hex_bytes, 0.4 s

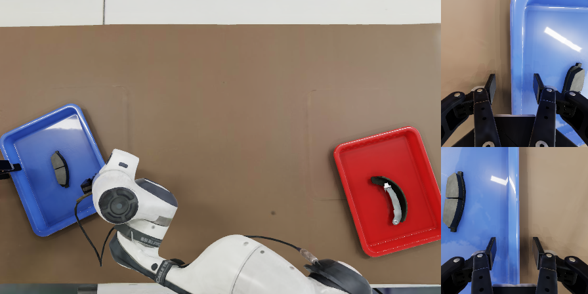R -344 836 14, -44 88 19, 85 34 41, 51. L -628 835 20, 30 94 15, 85 -34 41, 52. Camera 865, -1 99 11, 100 1 0

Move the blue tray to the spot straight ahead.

80680080C7F6801801E237FF7F07F77FA7FA7FFE43
